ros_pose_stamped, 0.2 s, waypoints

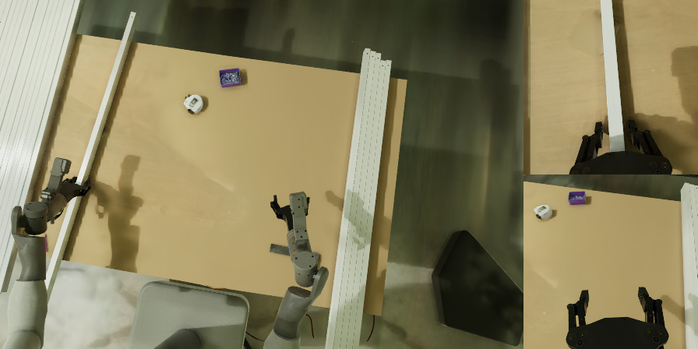R 571 -302 182, 77 25 -59, 30 -95 -1, 72. L 526 375 23, 59 -2 -81, -4 -100 0, 39. Camera 360 -260 1466, 20 4 -98, 18 -98 0
right_pose: {position: {x: 0.5708, y: -0.3017, z: 0.1816}, orientation: {x: -0.880, y: -0.135, z: -0.449, w: 0.073}}
right_gripper: {position: 0.0724}
left_pose: {position: {x: 0.5261, y: 0.3751, z: 0.0234}, orientation: {x: 0.951, y: -0.020, z: 0.308, w: 0.006}}
left_gripper: {position: 0.0387}

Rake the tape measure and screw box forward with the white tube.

left_pose: {position: {x: 0.5264, y: 0.3752, z: 0.0225}, orientation: {x: 0.951, y: -0.020, z: 0.308, w: 0.005}}
left_gripper: {position: 0.0000}
